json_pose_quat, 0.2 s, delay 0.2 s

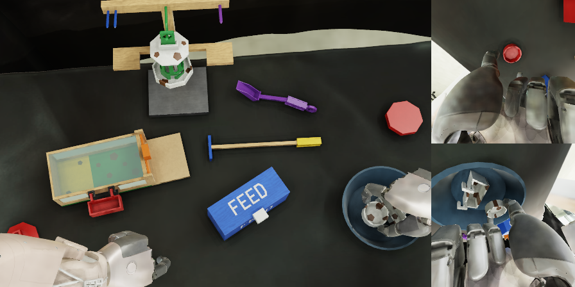R 322 -329 56, -5 24 -97, -97 -24 -1, 45, tips -49 -71 201, -48 -128 201, -22 -78 97, -3 -80 91, 16 -86 80. L 284 150 55, 25 7 -96, 26 -96 0, 72, tips -54 57 198, -53 142 199, -25 79 98, -3 80 93, 15 86 83. Camera 169 10 1055, 32 -4 -95, -12 -99 0
{"right": {"position": [0.322, -0.329, 0.056], "rotation": [0.081, -0.781, 0.611, 0.096], "gripper": 0.045, "thumb": [-0.049, -0.071, 0.201], "index": [-0.048, -0.128, 0.201], "middle": [-0.022, -0.078, 0.097], "ring": [-0.003, -0.080, 0.091], "little": [0.016, -0.086, 0.080]}, "left": {"position": [0.284, 0.150, 0.055], "rotation": [0.018, -0.982, -0.132, -0.132], "gripper": 0.072, "thumb": [-0.054, 0.057, 0.198], "index": [-0.053, 0.142, 0.199], "middle": [-0.025, 0.079, 0.098], "ring": [-0.003, 0.080, 0.093], "little": [0.015, 0.086, 0.083]}}

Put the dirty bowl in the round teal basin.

{"right": {"position": [0.319, -0.329, 0.021], "rotation": [0.081, -0.778, 0.616, 0.098], "gripper": 0.060, "thumb": [-0.050, -0.069, 0.201]}, "left": {"rotation": [0.019, -0.982, -0.132, -0.133], "gripper": 0.074, "thumb": [-0.054, 0.057, 0.199]}}
